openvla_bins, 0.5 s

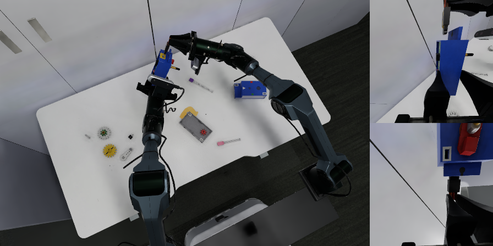R -42 -282 982, -97 -19 -13, -6 76 -65, 17. L -96 -165 1058, 3 -77 64, 93 25 26, 46. Camera 1229, 2 -26 -96

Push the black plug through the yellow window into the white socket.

127 130 131 131 127 128 5 128 128 128 128 128 128 78
